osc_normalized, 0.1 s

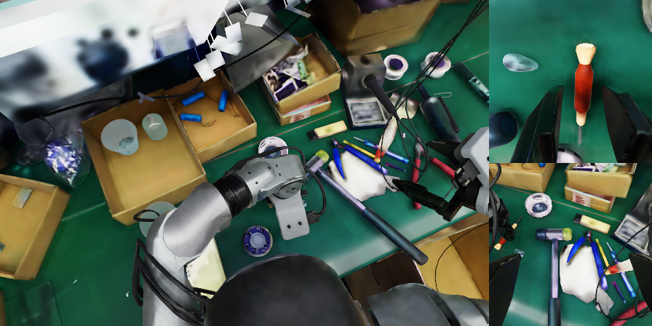R 174 -278 207, 75 31 -59, 39 -92 0, 82. L 233 -91 17, -1 0 -100, 8 100 0, 30. Camera 107 27 651, 34 -12 -93, -34 -94 0

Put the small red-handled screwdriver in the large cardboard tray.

[0.000, 0.000, 0.000, 0.000, 0.000, 0.000, -1.00, 0.000, 0.002, -0.006, 0.000, 0.000, 0.000, 0.29]
